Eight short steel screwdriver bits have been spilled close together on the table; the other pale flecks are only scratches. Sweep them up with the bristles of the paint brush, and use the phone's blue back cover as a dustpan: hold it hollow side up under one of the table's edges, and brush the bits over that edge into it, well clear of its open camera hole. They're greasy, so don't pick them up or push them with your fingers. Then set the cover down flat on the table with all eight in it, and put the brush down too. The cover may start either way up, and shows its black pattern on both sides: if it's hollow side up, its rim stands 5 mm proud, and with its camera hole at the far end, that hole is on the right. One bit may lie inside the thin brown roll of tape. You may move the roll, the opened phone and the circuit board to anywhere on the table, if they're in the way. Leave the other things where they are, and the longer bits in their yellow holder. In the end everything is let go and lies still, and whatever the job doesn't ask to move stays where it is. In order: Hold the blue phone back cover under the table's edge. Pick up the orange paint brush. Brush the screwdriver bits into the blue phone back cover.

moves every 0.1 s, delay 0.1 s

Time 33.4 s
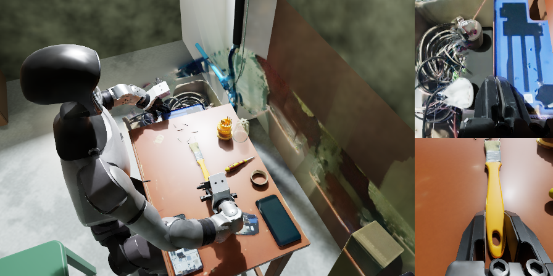C552 R500727381469545584594500535018e479684325 L464735462564573525532504405001e403688423

hold
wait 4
R500496497496500500490
R500491495494500499490
R499484493491499497490
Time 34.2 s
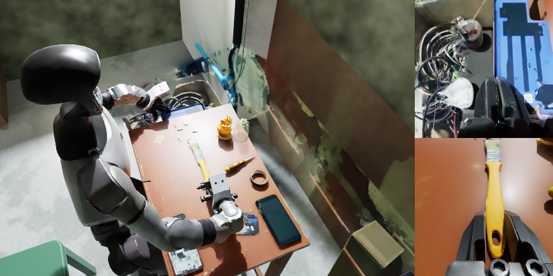C552 R500726379469550581594502534018e479682321 L464735462564573525532504405002e403688423

R499479496491498496490
R499475498489498494490
R498473500488499494490
R498473501487499494490
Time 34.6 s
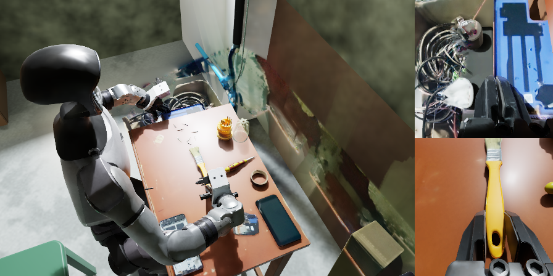C552 R500720376472565571594503535018e481677315 L464735462564573525532504405002e403688423

R498473503487499494490
R497484505492499496490
R497495505496500498490
R499499505
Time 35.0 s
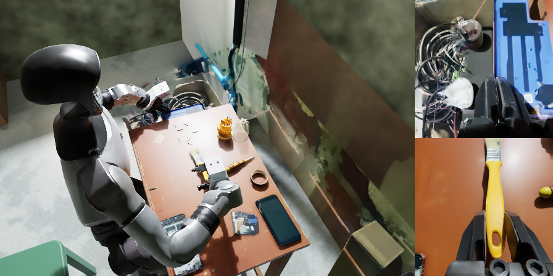C552 R499717376474573563594504535018e483673313 L464735462564573525532504405002e403688423

R501497505
R502495504502499498490
R502494504502499498490
R502494504502499498490
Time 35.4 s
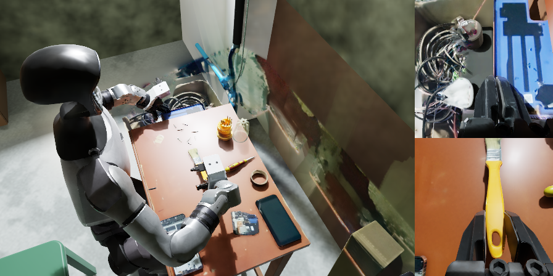C552 R499717377474573562594504535018e483674313 L464735462564573525532504405002e403688423

R502494504502499498490
R502495503
R502496503
R501497502
R501498501
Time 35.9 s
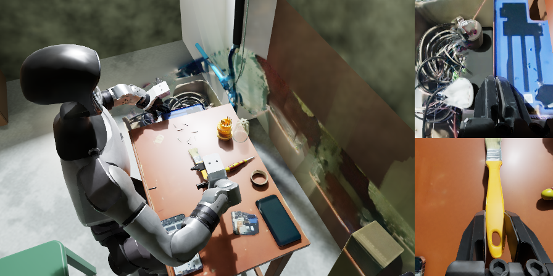C552 R499716378474573563594503535018e483674313 L464735462564573525532504405002e403688423

hold
hold
hold
hold
